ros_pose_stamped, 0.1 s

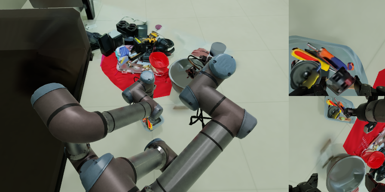R 368 -277 421, 47 -1 -88, 71 60 37, 88. L 432 -45 94, 0 0 -100, 82 58 0, 55. Camera -135 -47 1066, 56 2 -83, 1 -100 -2
right_pose: {position: {x: 0.3685, y: -0.2775, z: 0.4214}, orientation: {x: 0.432, y: 0.869, z: 0.103, w: 0.217}}
right_gripper: {position: 0.0876}
left_pose: {position: {x: 0.4323, y: -0.0446, z: 0.0936}, orientation: {x: -0.459, y: -0.888, z: 0.000, w: 0.001}}
left_gripper: {position: 0.0550}

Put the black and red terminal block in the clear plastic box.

right_pose: {position: {x: 0.3684, y: -0.2774, z: 0.4216}, orientation: {x: 0.432, y: 0.870, z: 0.103, w: 0.216}}
right_gripper: {position: 0.0874}
left_pose: {position: {x: 0.4347, y: -0.0486, z: 0.0686}, orientation: {x: -0.460, y: -0.888, z: -0.003, w: 0.001}}
left_gripper: {position: 0.0156}
